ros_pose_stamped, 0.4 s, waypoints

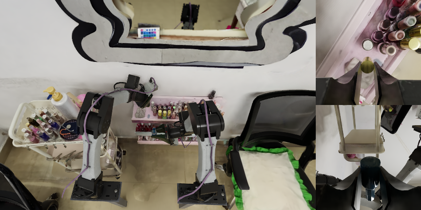R 279 -9 100, -6 93 -35, -100 -6 1, 27. L 475 36 95, 37 -58 -72, -83 -56 2, 20. Camera -97 -41 950, 55 1 -83, 3 -100 0
right_pose: {position: {x: 0.2792, y: -0.0088, z: 0.0998}, orientation: {x: -0.598, y: 0.565, z: 0.416, w: 0.388}}
right_gripper: {position: 0.0274}
left_pose: {position: {x: 0.4754, y: 0.0355, z: 0.0949}, orientation: {x: 0.821, y: -0.435, z: 0.323, w: 0.183}}
left_gripper: {position: 0.0201}

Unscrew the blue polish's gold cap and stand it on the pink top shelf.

right_pose: {position: {x: 0.2792, y: -0.0089, z: 0.1002}, orientation: {x: -0.596, y: 0.566, z: 0.420, w: 0.385}}
right_gripper: {position: 0.0000}
left_pose: {position: {x: 0.4790, y: 0.0351, z: 0.0534}, orientation: {x: 0.821, y: -0.434, z: 0.326, w: 0.179}}
left_gripper: {position: 0.0000}
